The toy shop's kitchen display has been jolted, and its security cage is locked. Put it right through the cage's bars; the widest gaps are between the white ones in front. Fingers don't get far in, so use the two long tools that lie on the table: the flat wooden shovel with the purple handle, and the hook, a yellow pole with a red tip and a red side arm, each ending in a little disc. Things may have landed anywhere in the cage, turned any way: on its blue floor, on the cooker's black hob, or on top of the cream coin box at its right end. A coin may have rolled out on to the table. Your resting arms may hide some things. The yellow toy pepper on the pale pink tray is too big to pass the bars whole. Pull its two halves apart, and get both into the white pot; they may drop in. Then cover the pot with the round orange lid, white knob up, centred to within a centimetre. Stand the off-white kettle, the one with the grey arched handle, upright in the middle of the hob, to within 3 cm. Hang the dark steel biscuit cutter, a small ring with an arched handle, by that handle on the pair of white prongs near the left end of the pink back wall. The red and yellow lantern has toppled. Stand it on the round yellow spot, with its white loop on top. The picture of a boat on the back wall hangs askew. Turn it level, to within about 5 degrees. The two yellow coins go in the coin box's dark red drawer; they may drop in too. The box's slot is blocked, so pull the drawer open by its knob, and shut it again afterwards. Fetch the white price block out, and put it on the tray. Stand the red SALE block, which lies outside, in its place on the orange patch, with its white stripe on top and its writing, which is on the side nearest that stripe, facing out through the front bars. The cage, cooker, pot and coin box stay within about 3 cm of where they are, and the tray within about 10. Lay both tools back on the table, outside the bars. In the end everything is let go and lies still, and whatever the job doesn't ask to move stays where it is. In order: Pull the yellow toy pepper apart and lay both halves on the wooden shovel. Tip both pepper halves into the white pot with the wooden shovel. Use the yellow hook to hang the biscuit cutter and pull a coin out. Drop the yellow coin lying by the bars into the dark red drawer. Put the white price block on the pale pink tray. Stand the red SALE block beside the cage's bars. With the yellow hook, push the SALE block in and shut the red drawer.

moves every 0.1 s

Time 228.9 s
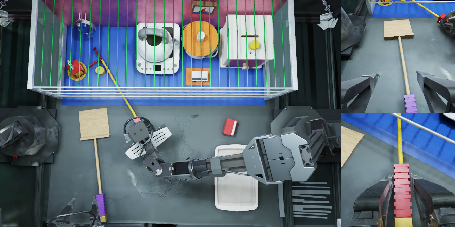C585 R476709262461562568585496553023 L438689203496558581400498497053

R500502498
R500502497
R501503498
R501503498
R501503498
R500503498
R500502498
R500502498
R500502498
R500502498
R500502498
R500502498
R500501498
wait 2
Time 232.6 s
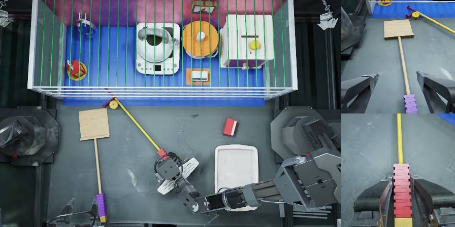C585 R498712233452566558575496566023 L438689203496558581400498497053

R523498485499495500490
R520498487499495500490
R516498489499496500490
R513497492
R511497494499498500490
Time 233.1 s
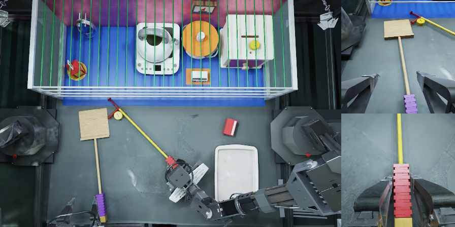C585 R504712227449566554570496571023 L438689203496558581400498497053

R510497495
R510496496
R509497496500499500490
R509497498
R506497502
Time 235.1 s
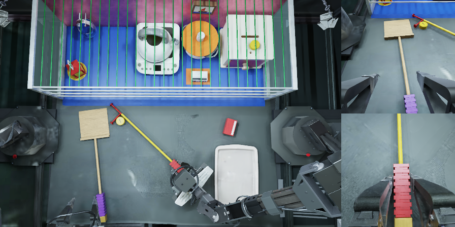C585 R507712225447567552568496573023 L438689203496558581400498497053

R501499503
R500500503
R500499503
R500499502
R500500502
R500500502
R500500502
R500500502
R500500502
R500500502
R499486504497501499490
R497471504493502498490
R500463500491504498490
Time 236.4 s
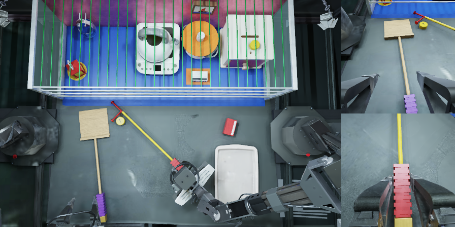C585 R508706226450570551569498572023 L438689203496558581400498497053

R503462493490506499490
R511478480494510499490
R518497470498514499490
R517506471500511499490
R518509468501511499490
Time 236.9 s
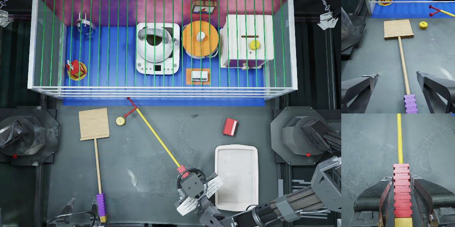C585 R514699220459573555581502558023 L438689203496558581400498497053

R518509470501516500490
R520509470502518500490
R521509469502518499490
R520509472502518499490
R519510475502518499490
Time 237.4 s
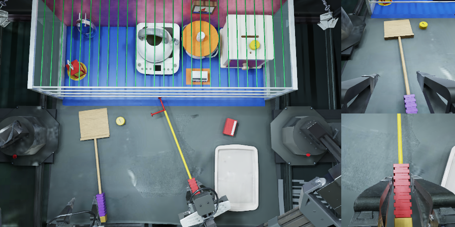C585 R522701210476572566595502532023 L438689203496558581400498497053

R518510477503517499490
R518509478503516499490
R518509480503516499490
R518510482502516499490
R518510485502516499490
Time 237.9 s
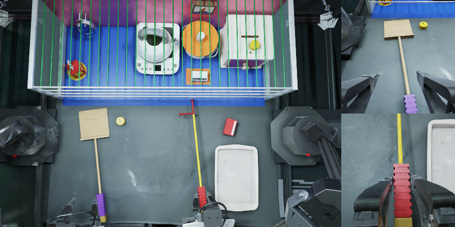C585 R529704203495569572600502506023 L438689203496558581400498497053

R517509487502514499490
R512507491502509499490
R509505496501505499490
R507504500
R506503502
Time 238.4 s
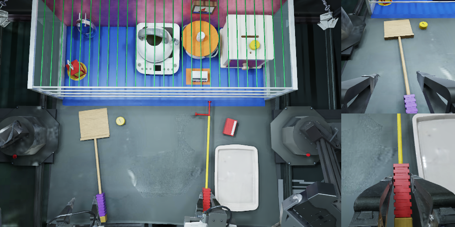C585 R533705202503568574600502494023 L438689203496558581400498497053

R506502505500501499490
R506501505499502500490
R504498503
R503499500
R502500499500500499490
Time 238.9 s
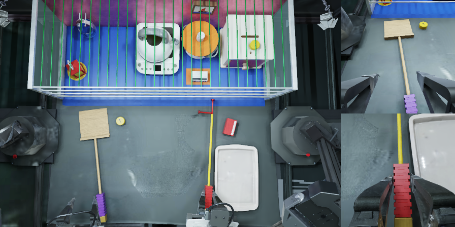C585 R535706204504567574600502493023 L438689203496558581400498497053

R502500498
R502500498
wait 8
R499500513
R499500526499499501490
R499500537
R498500543
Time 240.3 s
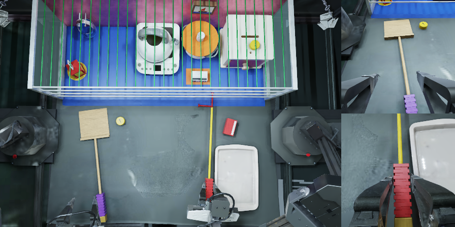C585 R535706212504568573600502493023 L438689203496558581400498497053

R498499540500501505490
R499499536500501509490
R500497528500500515490
R500496523500500519490
R500495523501500521490
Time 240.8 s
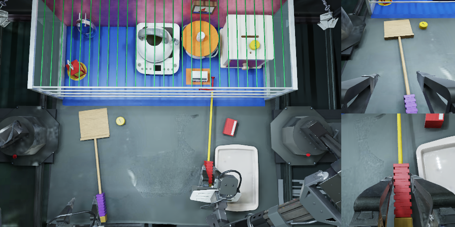C585 R535705225492568573597521490023 L438689203496558581400498497053

R501495523501500521490
R501499524501499513490
R501502525502499505490
R501505527
R501505529
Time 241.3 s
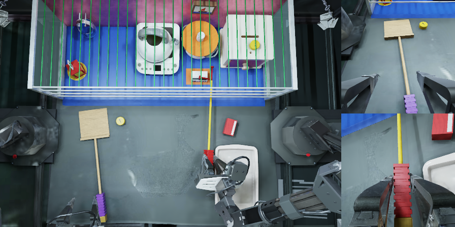C585 R535704235482565574593536491023 L438689203496558581400498497053

R501506529502500500490
R501506528
R501504520500499494490
R500502514498499488490
R501502508496499483490
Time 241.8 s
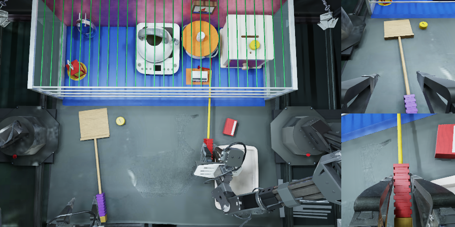C585 R535705243487567573596527493023 L438689203496558581400498497053

R500503504495499480490
R501503502495499480490
R503504499496499481490
R506502492497498488490
R509499485498496495490
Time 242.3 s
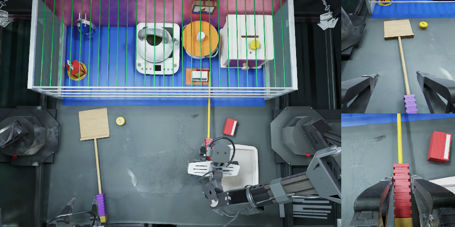C585 R536705242502573568600503495023 L438689203496558581400498497053

R508503478500496498490
R507505471501495499490
R507508467502495499490
R507511465503496499490
R508512464503496499490
